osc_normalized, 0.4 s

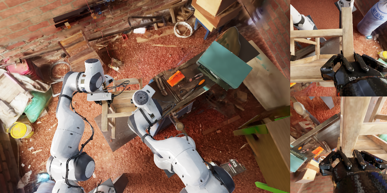R 372 -292 337, 20 -11 -97, 47 88 0, 39. L 473 -78 337, -42 23 -88, 48 88 0, 38. Camera 106 -148 1389, 25 -16 -95, -54 -84 0

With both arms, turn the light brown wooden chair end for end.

[-0.001, 0.002, 0.011, 0.000, 0.000, 0.000, 1.00, -0.005, 0.003, 0.009, 0.000, 0.000, 0.000, 1.00]
